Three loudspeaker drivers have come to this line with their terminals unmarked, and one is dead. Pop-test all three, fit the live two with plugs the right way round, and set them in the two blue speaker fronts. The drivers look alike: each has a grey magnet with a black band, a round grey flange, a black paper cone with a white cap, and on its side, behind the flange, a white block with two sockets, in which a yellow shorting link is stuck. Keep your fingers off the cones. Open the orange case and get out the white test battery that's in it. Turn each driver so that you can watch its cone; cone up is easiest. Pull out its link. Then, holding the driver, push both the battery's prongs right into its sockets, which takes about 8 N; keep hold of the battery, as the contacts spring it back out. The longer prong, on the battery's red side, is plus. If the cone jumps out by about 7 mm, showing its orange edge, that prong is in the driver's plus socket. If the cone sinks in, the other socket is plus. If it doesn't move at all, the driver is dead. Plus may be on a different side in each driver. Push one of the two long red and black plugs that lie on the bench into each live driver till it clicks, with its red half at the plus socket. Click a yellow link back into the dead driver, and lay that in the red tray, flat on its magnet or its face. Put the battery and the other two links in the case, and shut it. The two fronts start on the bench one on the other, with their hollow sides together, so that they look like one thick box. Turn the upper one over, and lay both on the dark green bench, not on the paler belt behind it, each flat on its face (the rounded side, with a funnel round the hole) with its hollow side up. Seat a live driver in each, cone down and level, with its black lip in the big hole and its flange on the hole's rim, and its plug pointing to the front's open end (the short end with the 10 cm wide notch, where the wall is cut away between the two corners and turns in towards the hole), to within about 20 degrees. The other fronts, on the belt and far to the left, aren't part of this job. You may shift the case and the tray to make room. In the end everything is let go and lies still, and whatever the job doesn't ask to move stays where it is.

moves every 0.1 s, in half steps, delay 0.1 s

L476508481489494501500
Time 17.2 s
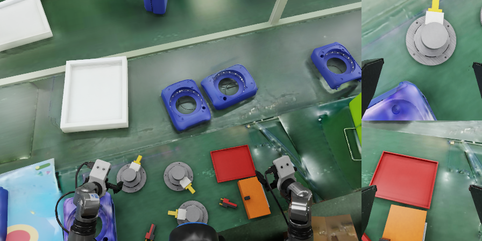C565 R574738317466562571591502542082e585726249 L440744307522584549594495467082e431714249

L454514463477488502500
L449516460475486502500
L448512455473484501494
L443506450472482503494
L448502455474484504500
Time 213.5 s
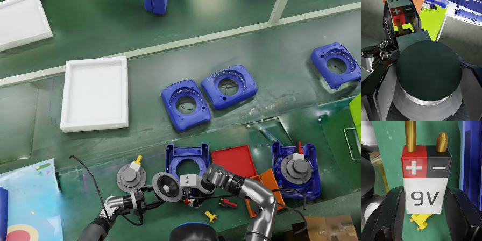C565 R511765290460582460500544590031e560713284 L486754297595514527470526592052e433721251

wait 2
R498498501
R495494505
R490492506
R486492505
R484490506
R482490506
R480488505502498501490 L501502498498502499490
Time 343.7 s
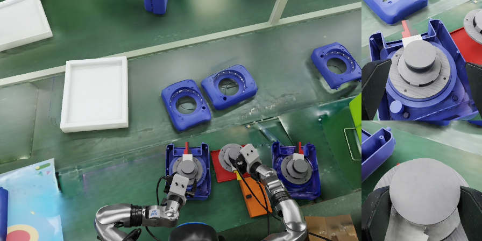C565 R552762337449556566580502560052e581717266 L504749312531548582594500465066e446719272

R453450537494536530490 L518498525536498512481
R440458538488536528490 L516496527538496514484
R452472527491524520490 L509496519527498509492
R451480522488518515490 L508496517523498508484
R442486522486516515490 L507498514523498508484
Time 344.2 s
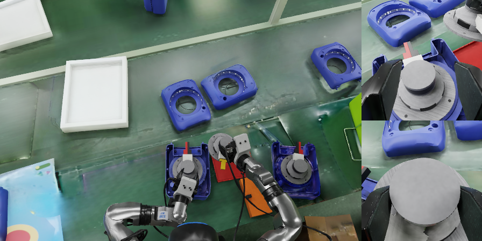C565 R542754344457551574590519539052e577717271 L508748316527532591594513468043e452724274

R429484525483514518490 L510498515525498509492
R456488517487512511490 L507498512517498507500
R466490512488508507490 L511498513514498504500e513520497
R465488507488504505490 L513498514510500503500e513520497
R459486508488502507490 L514494516510500503500
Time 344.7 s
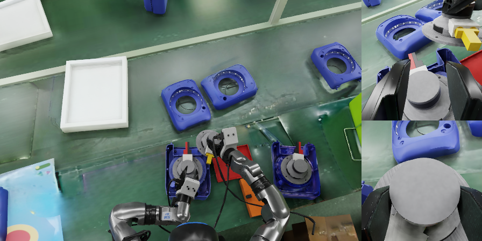C565 R530752348459556572591529529052e570718277 L510749319524522595593521471032e455727274

R465486505490502506490 L512490518510500503500
R474490504493502504490e476508512 L513494512506500502500
R477490502495500505490e479510509 L511494511
R480488505 L510492509506502500500
R490490506496502499490 L508492508506502500500
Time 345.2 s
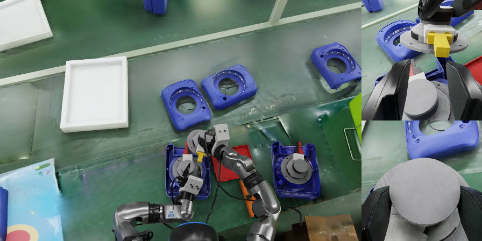C565 R523751349458560568590534526052e564718281 L512749322523519595593524473032e458730274

R482488506 L511492507506502500500
R481486503497500503490 L513494506e507512496
R483490502 L509494504e505512495
R487490501 L505492503
R490490499 L505490503
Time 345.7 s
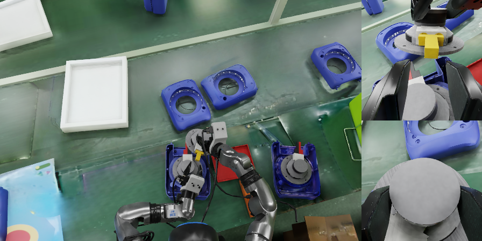C565 R521750350459562567591534524052e562718282 L513749323523517596593525473032e459731274

R492490500 L504494499
R492490500 L504494499
R492490500 L506494500
R492492500 L504496499
R494494500 L504496499
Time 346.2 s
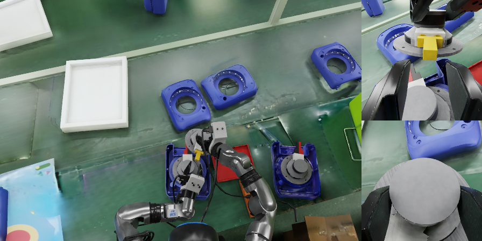C565 R521749350459561567591535524052e562718282 L513748323524516596593525473032e459731274

R494496498
R496498499
hold
hold
hold
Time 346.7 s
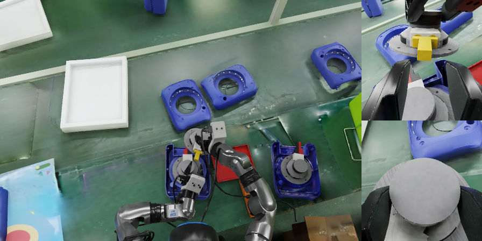C565 R520749350458561567590535525052e562718282 L514748323524516596593525472032e459731274

L501500511502500499500
L501500521
L499500527502498499500
L500500523
L500500516502498499500
L502502515
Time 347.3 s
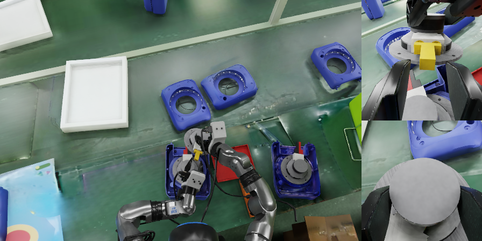C565 R520749350458561567590535525052e562718282 L514748327524515596593525473032e460731275

L502502517
L501502519
L502500515
L499500510
L499500504
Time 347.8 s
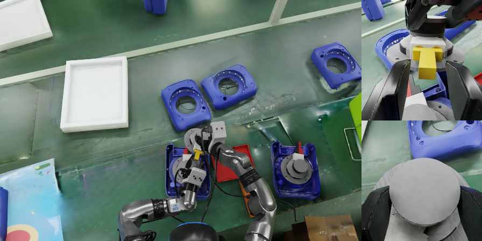C565 R520749350458561567590535525052e562718282 L515749330523514596593525474032e461731275

L499500502501500498469
L499500502500500500469
L499500502500500500483
L499500502500498500488
L499500502500498500488
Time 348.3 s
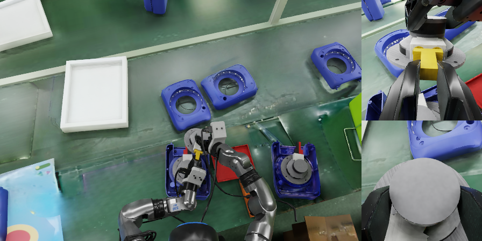C565 R520749350458561567590535525052e562718282 L515748330524514596593525474013e462731275

L498500501500498500488
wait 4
R495502497498498499490 L498500501
R489502493498496501490 L495500503498498501490
R484504490497494503490 L495500505
R479506486495492503490 L492500506
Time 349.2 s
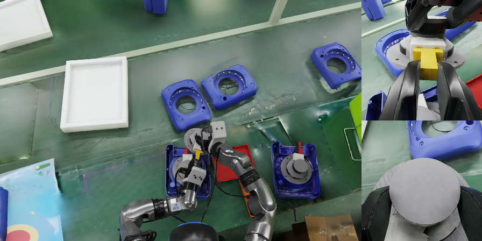C565 R520749350458561567590535525052e562718282 L515748330523514596593524474014e462731275

R475506483495490505490 L492500508498496501490
R470508480495488505490 L490500508
R472508480495488505490e490514499 L490500508
R472508482495488505490e490512499 L492500506
R483504487495492505490 L495500505
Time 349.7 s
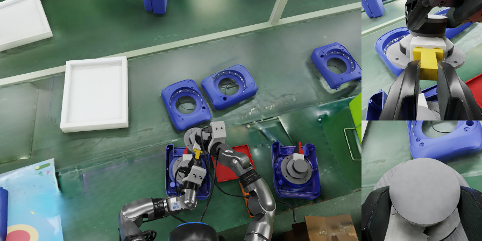C565 R520749350458560568590535525052e561718282 L514748331522516596594524474013e462731276

R487504488495494503490 L498500501
R489504489495494503490
R492502492498496501490 L500500500499500502490
R497502495
R499502496498498499490 L500502500
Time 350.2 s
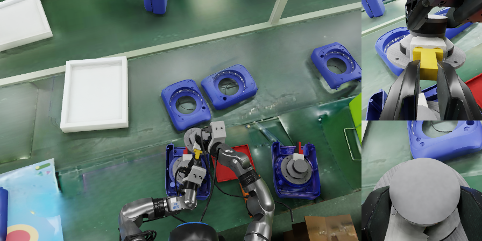C565 R520749350458561568590535525052e561719282 L515748330522516596594524474013e462731276

R499502496
R499502496
R499502496
R499502496
R499502496
R497502497
R497502497
R497502497
R497502497
R497502497
R497502497
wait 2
L500500500500500500518
L500500500500500500518
